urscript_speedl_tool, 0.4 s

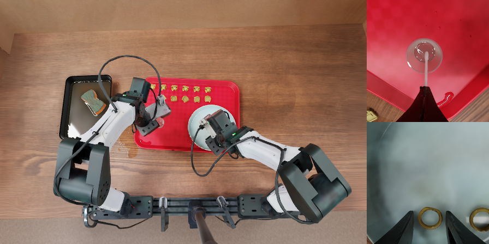R 103 904 224, -20 95 25, 77 0 63, 35. L -136 864 270, 13 99 7, 58 -2 -82, 2. Camera 928, -1 95 31, 100 1 0

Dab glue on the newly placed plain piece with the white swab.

speedl(in_tool([0.000, 0.000, 0.000, 0.00, 0.00, 0.00]), a=5) # right
rq_move(160) # right
speedl(in_tool([0.002, 0.003, 0.000, 0.00, 0.00, 0.00]), a=5) # left
rq_move(255) # left
